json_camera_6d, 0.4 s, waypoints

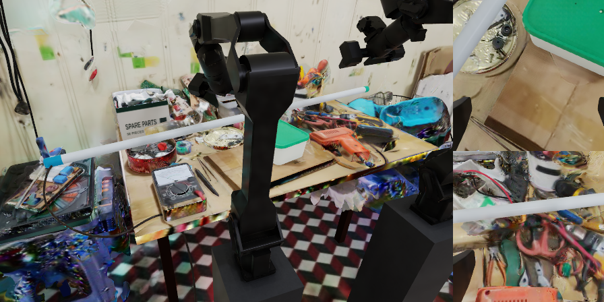R 381 -258 817, -24 18 95, 95 -18 27, 86. L 9 -117 749, 25 50 83, 85 29 -43, 86. Camera 473, 0 -86 -51
{"right": {"position": [0.381, -0.258, 0.817], "rotation": [-0.218, -0.967, 0.132, 0.947, -0.177, 0.268], "gripper": 0.086}, "left": {"position": [0.009, -0.117, 0.749], "rotation": [0.460, -0.813, 0.357, 0.852, 0.291, -0.434], "gripper": 0.086}}

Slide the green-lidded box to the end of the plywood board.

{"right": {"position": [0.381, -0.258, 0.816], "rotation": [-0.218, -0.967, 0.131, 0.947, -0.177, 0.268], "gripper": 0.086}, "left": {"position": [0.051, -0.078, 0.786], "rotation": [0.806, -0.560, 0.193, 0.490, 0.447, -0.749], "gripper": 0.086}}
